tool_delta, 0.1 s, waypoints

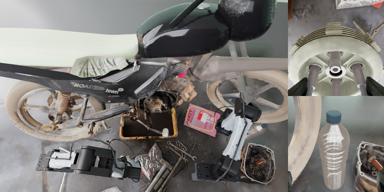R 689 1060 364, 96 28 -1, -1 -2 -100, 98. L -93 1106 124, -1 96 27, 36 26 -90, 65. Camera 1325, 2 88 48, 100 -2 0

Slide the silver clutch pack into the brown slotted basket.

R500500500501499500501 L552448446515521462459
